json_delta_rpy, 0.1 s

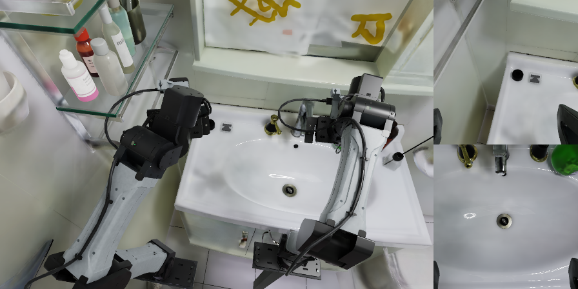R 256 -300 313, 46 -11 -88, -22 -98 1, 98. L 285 93 407, 86 0 -52, 1 -100 2, 89. Camera -144 29 881, 57 -3 -82, -7 -100 -1

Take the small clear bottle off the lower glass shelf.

{"left": {"position": {"x": -2.6, "y": 0.8, "z": 16.6}, "rotation": {"roll": 0.3, "pitch": -4.3, "yaw": 0.6}, "grip": 0.84}}
